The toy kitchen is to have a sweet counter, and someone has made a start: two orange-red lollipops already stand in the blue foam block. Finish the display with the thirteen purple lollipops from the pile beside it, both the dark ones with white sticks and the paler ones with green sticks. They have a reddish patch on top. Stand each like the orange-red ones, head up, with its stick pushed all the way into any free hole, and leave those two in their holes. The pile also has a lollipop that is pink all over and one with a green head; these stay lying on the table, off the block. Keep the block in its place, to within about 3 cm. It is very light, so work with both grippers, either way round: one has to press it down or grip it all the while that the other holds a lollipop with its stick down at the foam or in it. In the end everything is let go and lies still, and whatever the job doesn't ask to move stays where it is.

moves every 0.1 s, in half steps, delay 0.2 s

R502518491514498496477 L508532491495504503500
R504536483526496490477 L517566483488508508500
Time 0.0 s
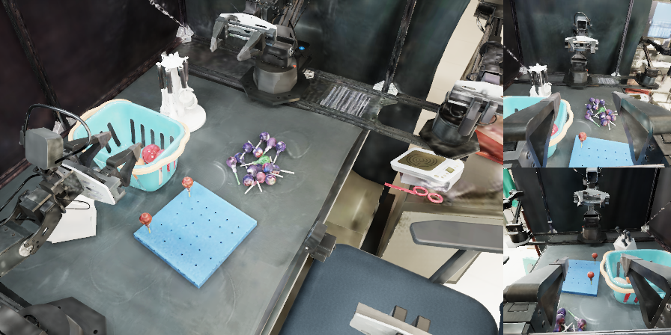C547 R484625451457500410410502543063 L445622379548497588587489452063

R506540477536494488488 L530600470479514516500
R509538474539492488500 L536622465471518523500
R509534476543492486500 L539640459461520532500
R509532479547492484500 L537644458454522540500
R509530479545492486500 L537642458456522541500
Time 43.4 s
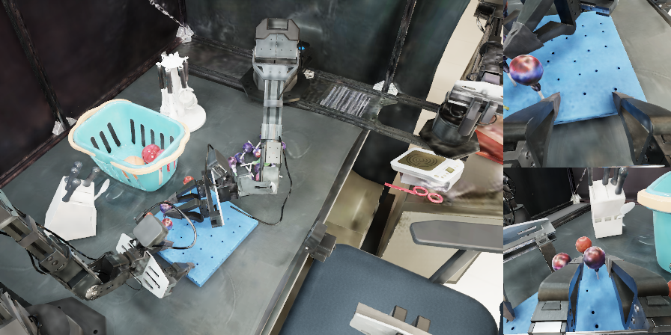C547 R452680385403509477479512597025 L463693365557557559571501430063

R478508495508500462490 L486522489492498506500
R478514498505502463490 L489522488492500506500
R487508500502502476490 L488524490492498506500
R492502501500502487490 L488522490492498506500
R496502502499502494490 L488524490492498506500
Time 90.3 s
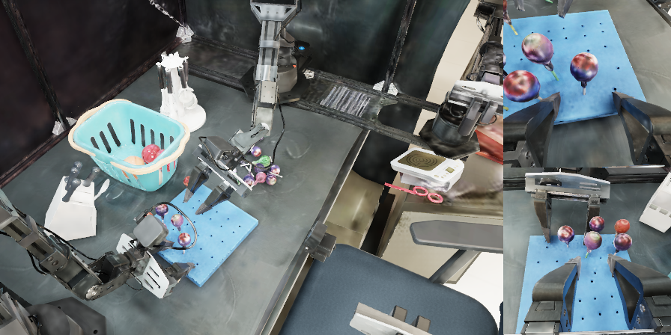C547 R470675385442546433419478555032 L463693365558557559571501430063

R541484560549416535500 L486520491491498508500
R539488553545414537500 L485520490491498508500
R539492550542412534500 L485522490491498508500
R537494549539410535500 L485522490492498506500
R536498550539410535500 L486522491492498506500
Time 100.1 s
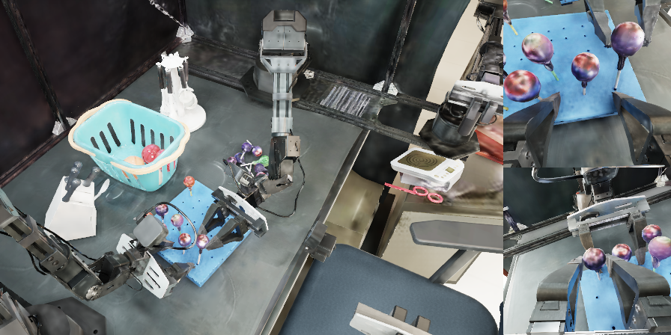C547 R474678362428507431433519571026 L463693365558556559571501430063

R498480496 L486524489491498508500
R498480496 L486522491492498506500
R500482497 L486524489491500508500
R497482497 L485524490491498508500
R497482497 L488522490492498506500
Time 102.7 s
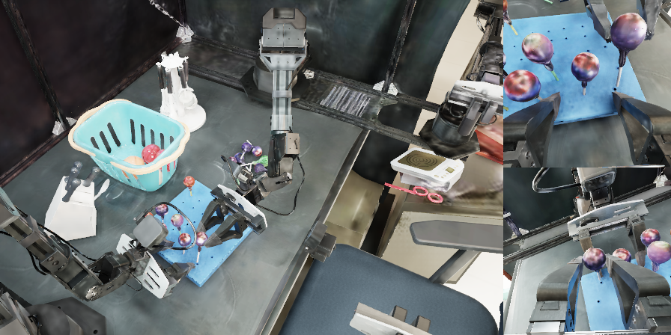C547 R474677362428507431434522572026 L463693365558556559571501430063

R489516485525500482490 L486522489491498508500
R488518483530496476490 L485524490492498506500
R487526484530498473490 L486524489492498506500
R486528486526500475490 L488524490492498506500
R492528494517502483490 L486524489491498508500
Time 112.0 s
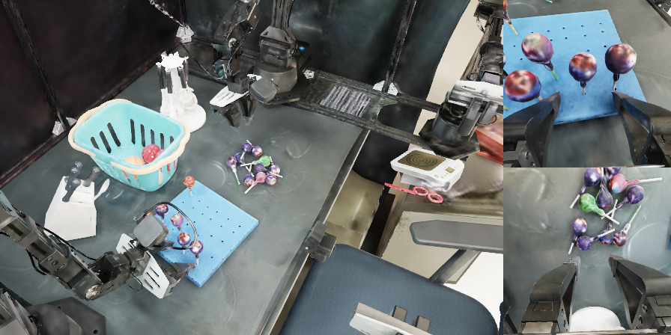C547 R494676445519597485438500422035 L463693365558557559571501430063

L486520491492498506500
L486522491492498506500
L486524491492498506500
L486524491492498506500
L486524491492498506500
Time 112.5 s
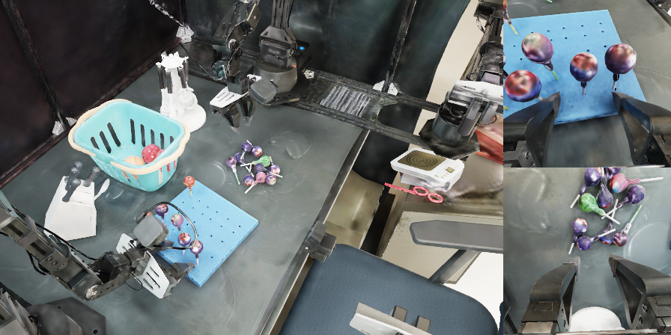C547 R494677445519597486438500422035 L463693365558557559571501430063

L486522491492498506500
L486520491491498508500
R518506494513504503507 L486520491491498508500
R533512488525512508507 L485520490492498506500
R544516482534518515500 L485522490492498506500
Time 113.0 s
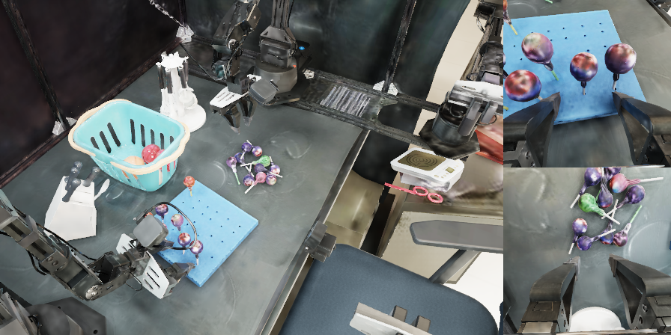C547 R494677446518598488436502424037 L463693365557557559571501430063

R544516482538524520500 L485522490492498506500
R534518484533528529500 L485524490492498506500
R526520485529530534500 L486524491492498506500
R518530491520528535500 L486524491492498506500
R512538495516526534500 L486522491492498506500
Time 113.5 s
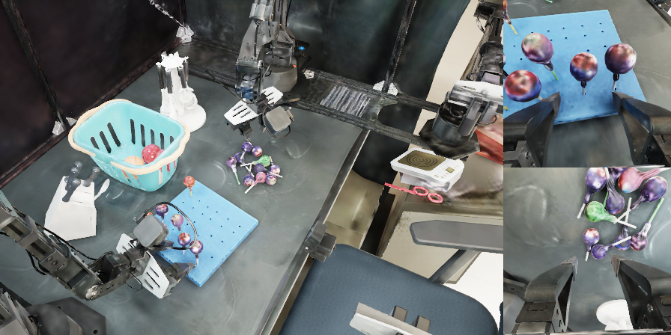C547 R503682444503599512418510443041 L463693365558557559571501430063

R503550500507516524500 L485522490491498508500
R496556502501508514500 L486520489491498508500
R491552505499502507500 L486520491491498508500
R494546511 L486522489492498506500
R496526507 L488522490492498506500
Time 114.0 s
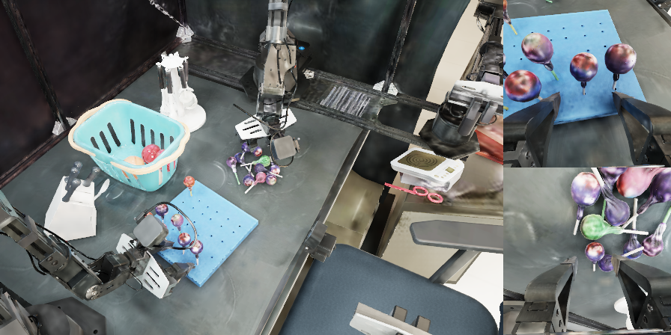C547 R504693444491598520410500456041 L463693365557557559571501430063

R497512503 L486522491492498506500
L486524489492498506500
L485526490492498506500
L486524491492498506500
L486522491492498506500
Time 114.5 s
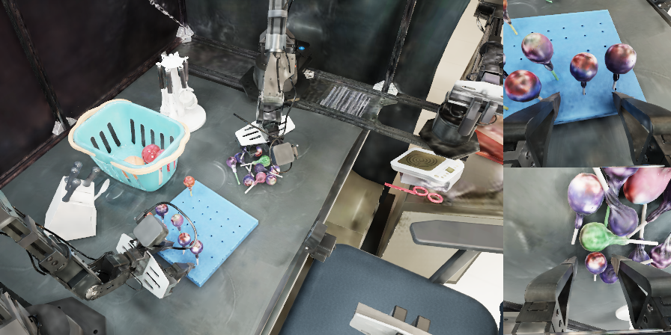C547 R504697444490598520411500455041 L463693365558556559571501430063

L486520491491498508500
L486520491491498508500
L486520491492498506500
L485522490492498506500
L485522490492498506500
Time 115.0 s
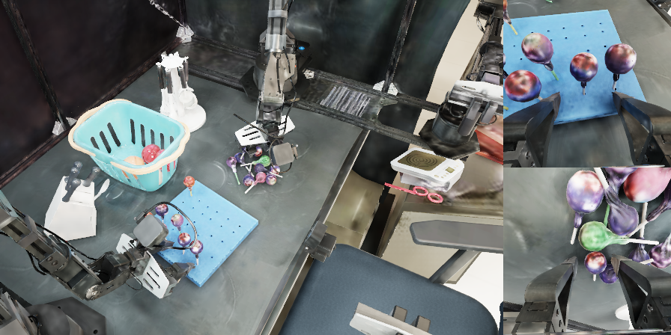C547 R504697445490597520411500455041 L463693365557557559571501430063

R502498501500502500460 L486524491492498506500
R500498500500500500460 L488524490492498506500
R498498499500500500474 L488524490492498506500
R501498498498500499477 L485522490491498508500
R501498498498500499477 L486520491491498508500
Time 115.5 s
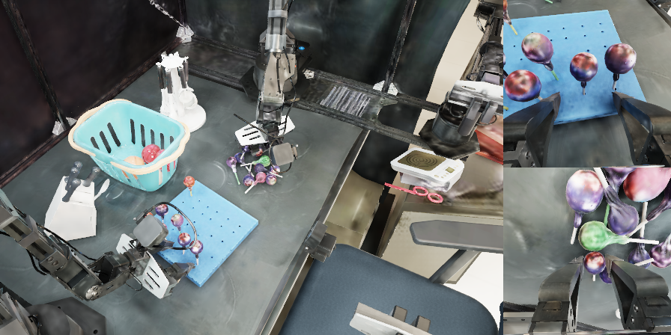C547 R504697445490597520411500455024 L463693365558556559571501430063

R500498500500500500477 L485520490491498508500
R500464490497502497490 L486520491492498506500
R503430484494502498490 L486522491492498506500
R491402451465522489490 L486522491492498506500
R477396424440542482490 L486526491492498506500
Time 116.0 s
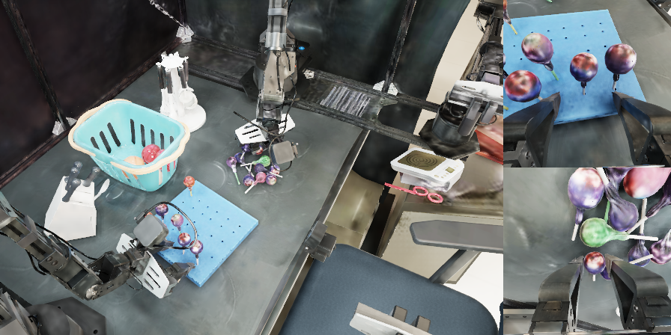C547 R504692444490598520410500456024 L463693365557557559571501430063

R460414410421554479490 L486526491492498506500
R454434408414556481490 L488522490492498506500
R458460416413556486490 L486520491491498508500
R458472422412554490490 L486518491491498508500
R459482430419552498490 L485520490491498508500
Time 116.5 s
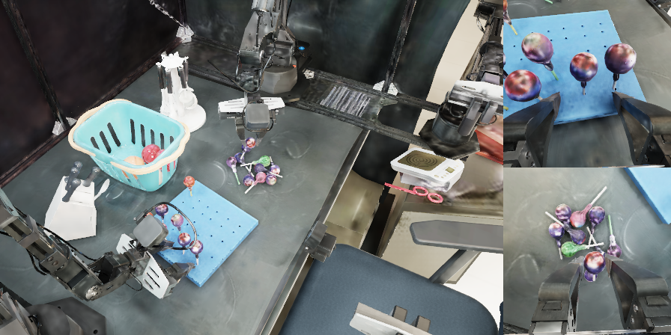C547 R497675427501594466400497491024 L463693365558557559571501430063

R455484435424552505490 L486520491492498506500
R457488439431548511490 L486522491492498506500
R461490440438546516490 L485526490492498506500
R459498440447548524490 L485528490492498506500
R453500441450550529490 L486526491492498506500
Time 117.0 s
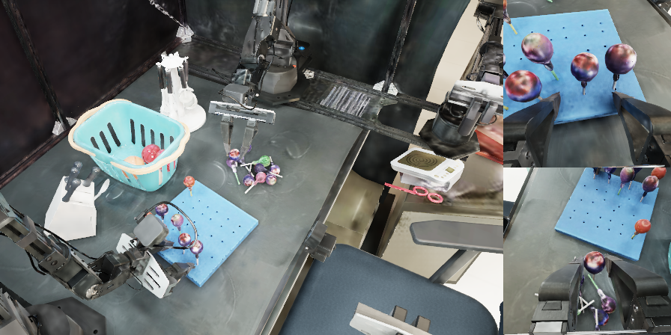C547 R488670412476559423404500529024 L463693365557557559571501430063

R442506432451556532490 L486522491492498506500
R434502417448560535490 L488520490491498508500
R432506413455556530490 L486518491491498508500
R434514420463550526490 L486518491491498508500
R444520439475536518490 L486520491492498506500
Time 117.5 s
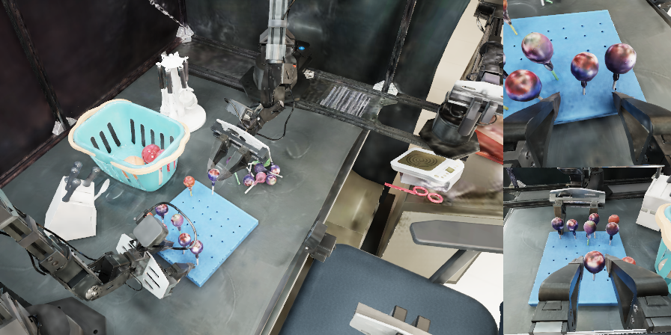C547 R475671396435519427425498566024 L463693365557557559571501430063

R456526453485524511490 L486522491492498506500
R474516471493512505490 L486524491493498505500
R489506485497504503490 L486524491492498506500
R493498496 L488524490492498506500
R497498497 L486522491492498506500
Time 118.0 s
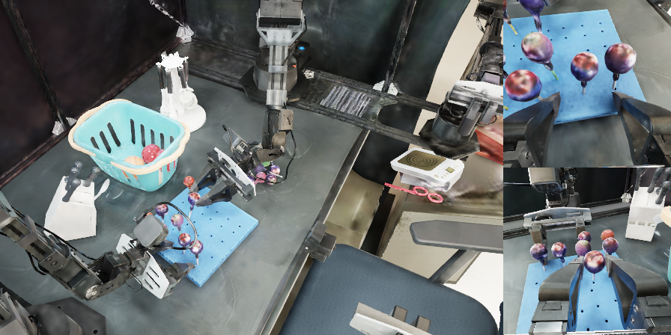C547 R467675387422507438437501578024 L463693365558557559571501429063

R497500497 L486520491492498506500
R495504496 L486520491491498508500
R497502497 L486518491492498506500
R498500496 L486520491492498506500
L486522491492498506500
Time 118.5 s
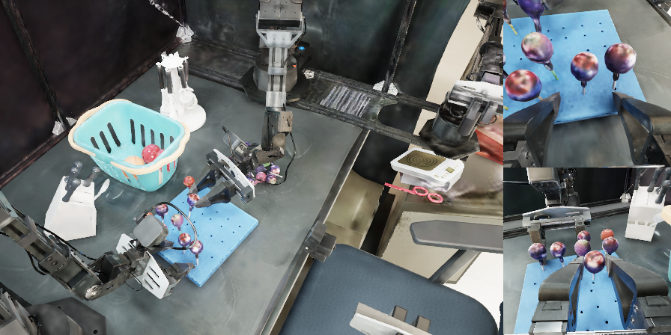C547 R467676387422507438438500578024 L463693365557557559571501430063

R498496496 L486524491492498506500
R497498497 L486524491492498506500
R497496497 L486524491492498506500
L486522491492498506500
L486522491491498508500
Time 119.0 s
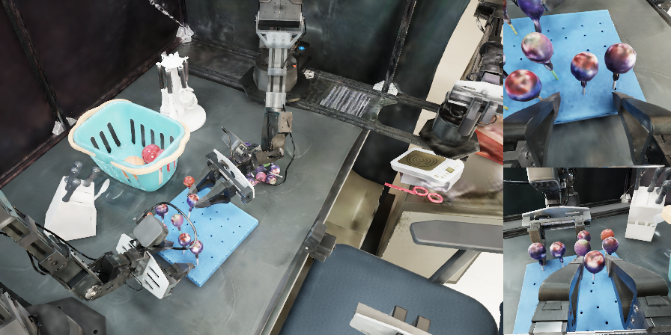C547 R466676387422506438438500578024 L463693365558557559571501429063

L488520490491498508500
L486520491492498506500
L486520491492498506500
L486520491492498506500
R502510501 L486522491492498506500
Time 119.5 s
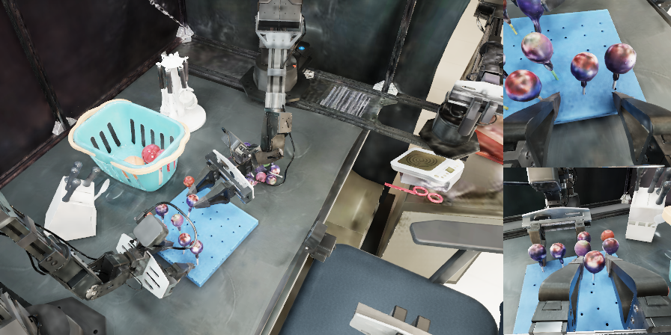C547 R466676387422506438438500578024 L463693365557557559571501430063

R502518504501502496490 L486522491492498506500
R500518500 L485524490492498506500
R501516498 L486522491492498506500
R501512498 L488522493492498506500
R504506498 L486522491492498506500
R504502501 L488522490492498506500
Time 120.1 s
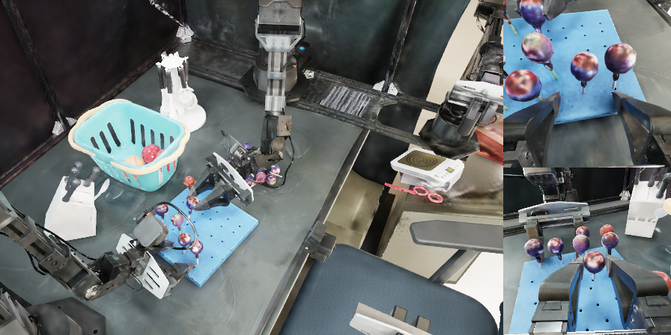C547 R466679387422507438438501579024 L463693365558557559571501429063

R503500505 L486522491492498506500
R505504504504500495490 L485522493492498506500
R502504501505500494490 L486520491492498506500
R497504495510504485490 L488520490492498506500
R492508491516508477490 L488520490492498506500
R486514489523504469490 L486520491492498506500
R483516489526500465490 L486520491492498506500
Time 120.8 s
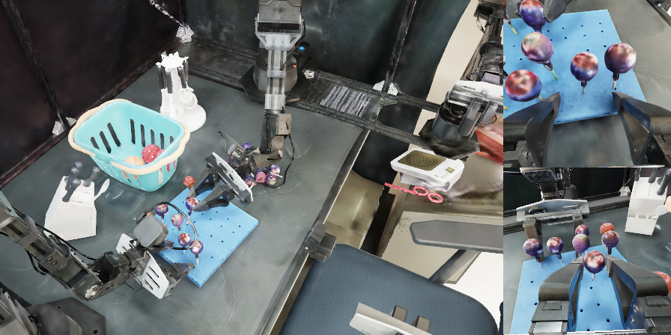C547 R465679386421515441440501580024 L463693365558557559571501429063

R485516490522496467490 L486520491492498506500
R484518492520494470490 L486520491492498506500
R493512496511496480490 L485520490492498506500
R496504499505500488490 L486520491492498506500
R502506501 L486520491492498506500
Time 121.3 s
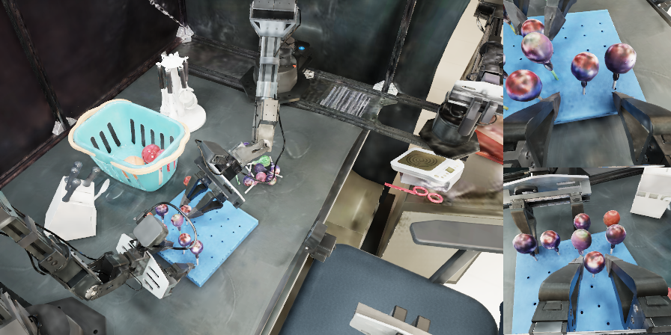C547 R462682383428539443438500579024 L463693365558557559571501429063

R502506501 L486520491492498506500
R500506503 L486522491492498506500
R500506503 L486522491492498506500
R500506503 L486522491492498506500
R500506503 L486524491492498506500
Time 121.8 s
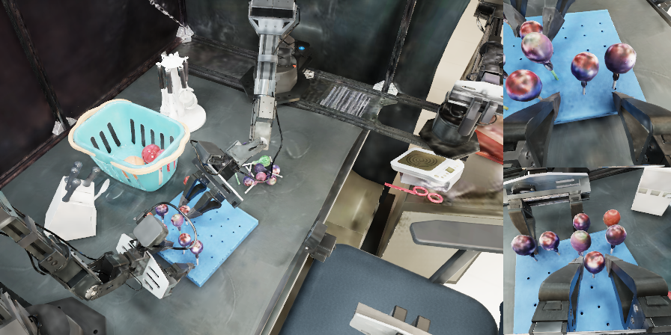C547 R462682383428541444439500579024 L463693365558557559571501429063

R500506503 L486522491492498506500
R502504501 L486520491492498506500
R503506503 L488520490491498508500
R500504503 L486520491491498508500
R503506503 L486520491492498506500
R500504503 L486522491492498506500
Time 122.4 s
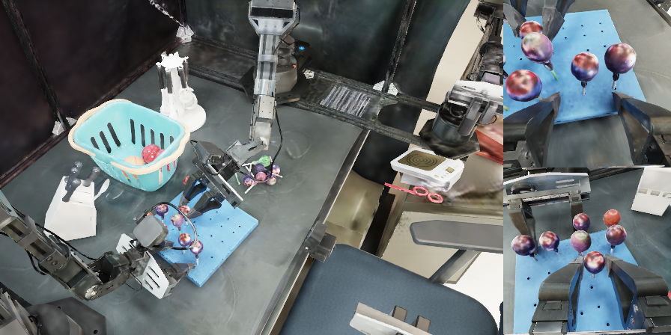C547 R462682383428541444439501579024 L463693365558557559571501429063

R500504503 L486522491492498506500
R503500503501498498514 L486522491492498506500
R503494503501500498509 L486522491492498506500
R517476517501496498506 L486522491492498506500
R532454527502494501500 L488520493492498506500
R553446536515466510500 L486522491492498506500
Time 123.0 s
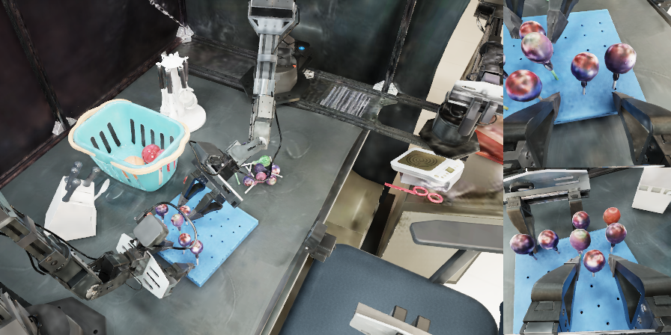C547 R462683385429543444439501579032 L463693365558557559571501429063

R565452543530440517500 L488522490492498506500
R567468545545422527500 L486520491492498506500
R557478547550416533500 L486520491492498506500
R547488547550416536500 L486520491492498506500
R544494544549416538500 L486520491492498506500
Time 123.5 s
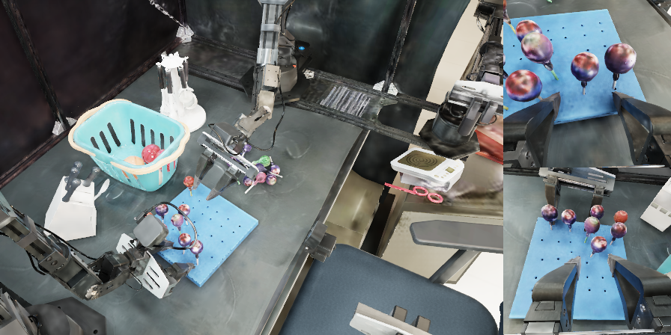C547 R474675393449550430414473543032 L463693365558557559571501429063

R542494540547414541500 L486520491492498506500
R540498536544412541500 L486520491492498506500
R538502536542412540500 L486520491492498506500
R535504536541412539500 L485520490492498506500
R533502532536410538500 L486520491492498506500
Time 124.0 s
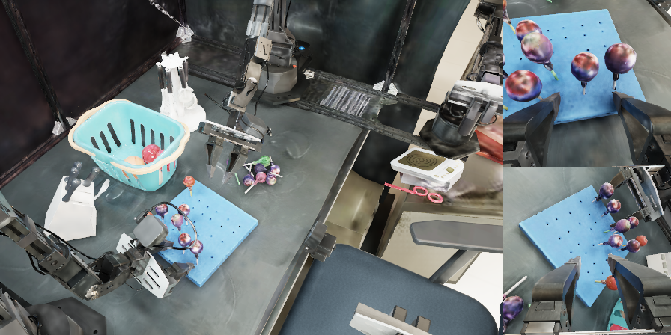C547 R482674401480565427425442468032 L463693365558557559571501429063

R531498528535410536500 L486520491492498506500
R530496527535408534500 L488520490492498506500
R528494526533408532500 L486520491492498506500
R528496528536408529500 L486522491492498506500
R529504531537408528500 L486522491492498506500
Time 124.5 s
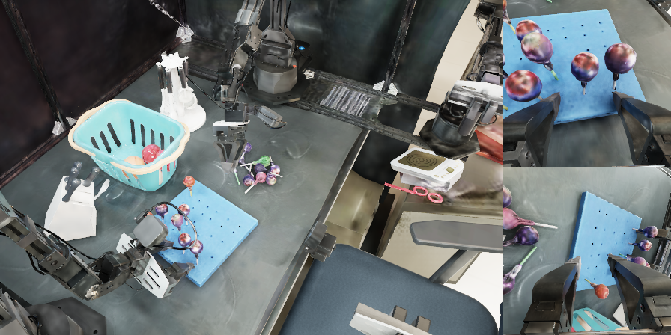C547 R488674408505583444488445417032 L463693365558557559571501429063

R530508533539406525500 L486522491492498506500
R533508532541404523500 L486522491492498506500
R538508536542404521500 L488522490492498506500
R542506537540402520500 L486522491492498506500
R544508541540408517500 L486522491492498506500
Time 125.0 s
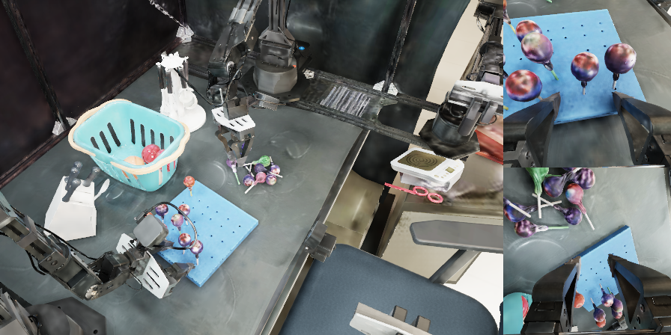C547 R493675416514597479559475423032 L463693365558557559571501429063

R543506543538416513500 L486522491492498506500
R538506539534430510500 L486520491492498506500
R536506535529440509500 L486520491492498506500
R523504522519464505500 L486520491492498506500
R515502510510482503500 L486520491492498506500
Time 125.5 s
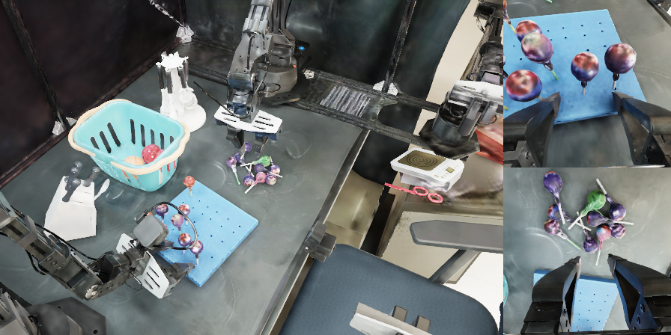C547 R500676424506599512595498468032 L463693365558557559571501429063

R507502504504494501500 L488520490492498506500
R506504502 L486520491492498506500
R507502501 L486518491492498506500
R507504501 L485520490492498506500
R508502499 L486522491492498506500
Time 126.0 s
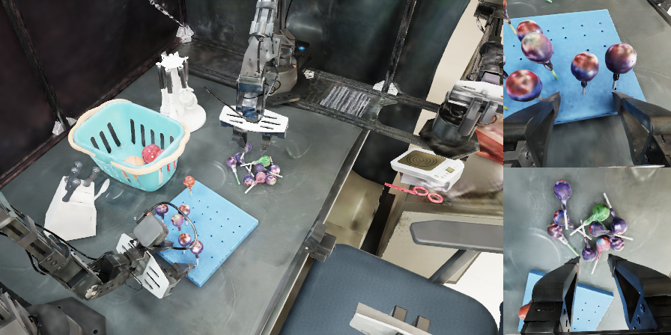C547 R501676425503599516597501474032 L463693365558557559571501429063

R506502499 L486524491492498506500
L486526491492498506500
L486524491492498506500
L486522491492498506500
L486520491491498508500
